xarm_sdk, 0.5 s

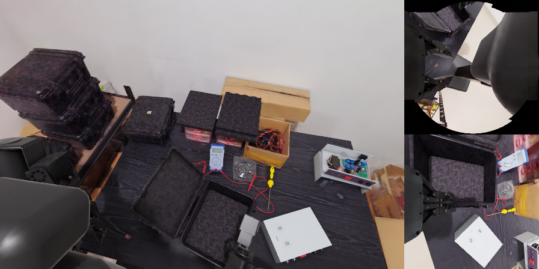R 188 -355 97, 36 -12 -92, -24 -97 3, 4. L 88 87 250, -52 -32 -79, -45 89 -7, 59. Camera 89 -242 861, 58 13 -81, 21 -98 0
right.set_servo_cartesian([188.0, -354.5, 96.6, 178.1, -22.3, -13.0])
right.set_gripper_position(28)
left.set_servo_cartesian([88.2, 87.2, 249.7, -175.1, -37.7, -156.5])
left.set_gripper_position(466)

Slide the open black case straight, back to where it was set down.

right.set_servo_cartesian([174.9, -300.1, 94.2, 179.3, -22.7, -22.8])
right.set_gripper_position(0)
left.set_servo_cartesian([88.2, 87.1, 249.6, -175.0, -37.7, -156.5])
left.set_gripper_position(459)
